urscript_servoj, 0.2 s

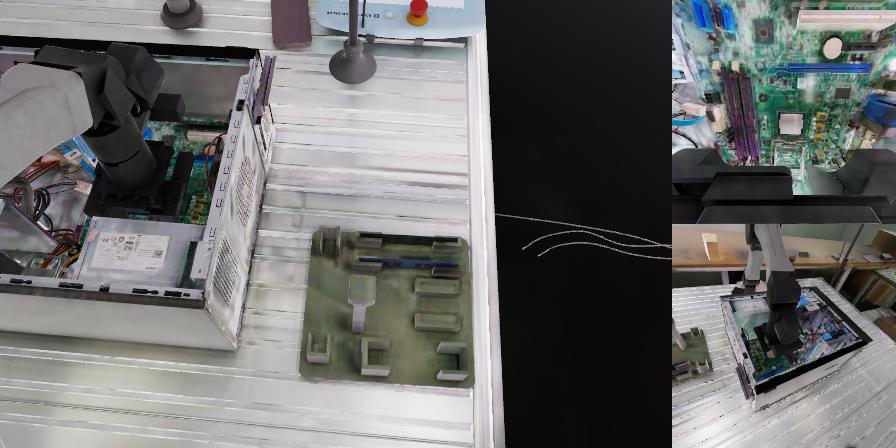R joints 27 121 97 -67 -1 -8, 321 159 51, -2 0 -100, 57 -82 -2, 67. Camera 255 -239 676, 34 30 -89, 64 -77 -2
servoj([0.4724, 2.1165, 1.6943, -1.1630, -0.0115, -0.1349])
rq_move(25)

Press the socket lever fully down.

servoj([0.4749, 2.1274, 1.6946, -1.1653, -0.0023, -0.1323])
